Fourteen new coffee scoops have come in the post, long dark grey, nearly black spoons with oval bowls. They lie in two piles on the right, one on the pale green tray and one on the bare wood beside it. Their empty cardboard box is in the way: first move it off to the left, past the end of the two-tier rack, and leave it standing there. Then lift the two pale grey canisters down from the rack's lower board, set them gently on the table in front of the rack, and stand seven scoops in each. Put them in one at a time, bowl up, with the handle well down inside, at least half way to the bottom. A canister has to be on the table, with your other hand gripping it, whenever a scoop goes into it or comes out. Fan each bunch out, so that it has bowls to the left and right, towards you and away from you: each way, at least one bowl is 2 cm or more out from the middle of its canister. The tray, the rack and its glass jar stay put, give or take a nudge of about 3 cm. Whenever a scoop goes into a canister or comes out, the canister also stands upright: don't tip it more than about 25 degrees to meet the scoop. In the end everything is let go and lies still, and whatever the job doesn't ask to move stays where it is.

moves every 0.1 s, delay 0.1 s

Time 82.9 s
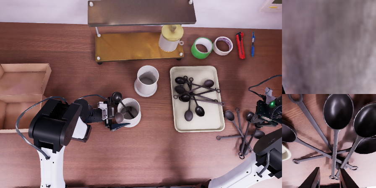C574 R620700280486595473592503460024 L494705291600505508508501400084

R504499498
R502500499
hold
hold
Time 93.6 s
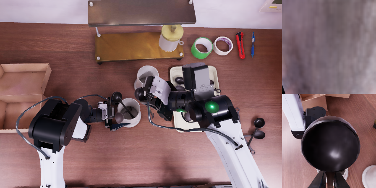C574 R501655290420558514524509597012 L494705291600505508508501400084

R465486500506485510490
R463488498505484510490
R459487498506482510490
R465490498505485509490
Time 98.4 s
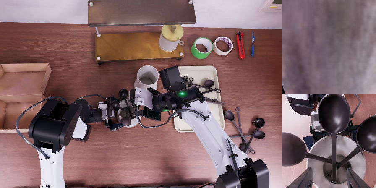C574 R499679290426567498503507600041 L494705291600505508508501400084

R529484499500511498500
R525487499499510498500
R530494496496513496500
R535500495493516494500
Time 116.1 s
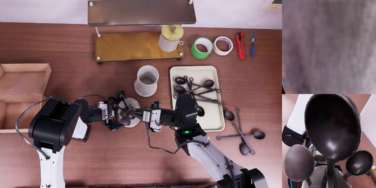C574 R494675286403516517510461592010 L494705291600505508508501400084

R499526490496497499490
R499525490496497499490
R499522489495497499490
R500519489495497499490
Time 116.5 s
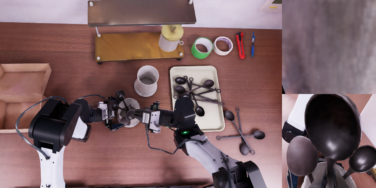C574 R493678286403516517509460591010 L494705291600505508508501400084

R499517489495497499490
R499516489495497499490
R499516489495497499490
R499516489495497499490
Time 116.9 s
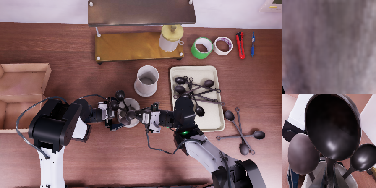C574 R494679286403516517509460591010 L494705291600505508508501400084

R499512491496498500490
R499506494498498500490
R499504496
R500503497
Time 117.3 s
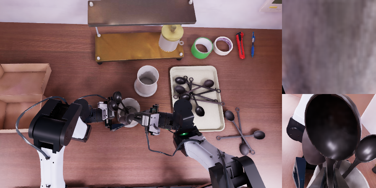C574 R493682283403517515507462592010 L494705291600505508508501400084

R500501499
hold
hold
hold
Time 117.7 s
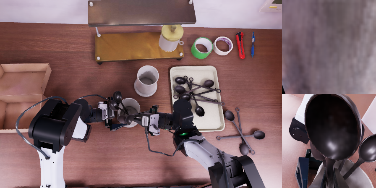C574 R493683283402517514507463593010 L494705291600505508508501400084

hold
R500500500500500500532
R500500501500500500532
R500500501500500500522
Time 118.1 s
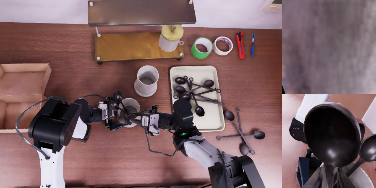C574 R493683283402517514506463593030 L494705291600505508508501400084

hold
hold
hold
R512497500
R523495498
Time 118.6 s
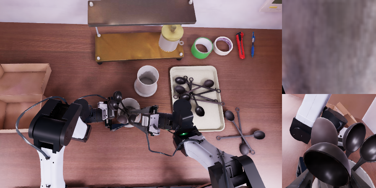C574 R493683282402518513506465593041 L494705291600505508508501400084

R533489498503500501500
R537484496506500502500
R540485495507501501500
R542486495507502500500
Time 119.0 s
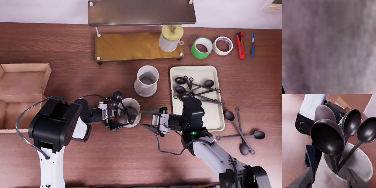C574 R504684281403520514508473596041 L494705291600505508508501400084

R530485499510501500500
R528485506513505496500
R532489509509510492500
R540493511505515488500
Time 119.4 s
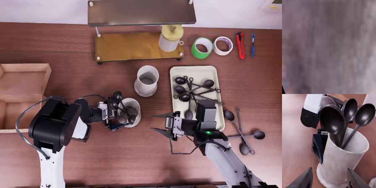C574 R516684278405525519514481597041 L494705291600505508508501400084

R542497515504517485500
R544500516503518483500
R545502515500518483500
R547503514498518482495
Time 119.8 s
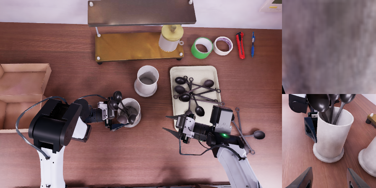C574 R527686278413537531528485595041 L494705291600505508508501400084

R548503514497518482495
R549504513496517481493
R549504512494517481495
R550505511493517481500
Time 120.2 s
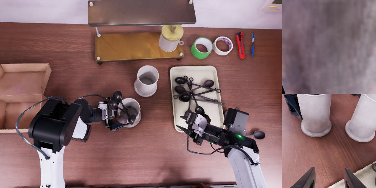C574 R541688280426553541543490590034 L494705291600505508508501400084

R551505511492517481500
R553506509490517481500
R554507509488518482500
R555509507486518482500
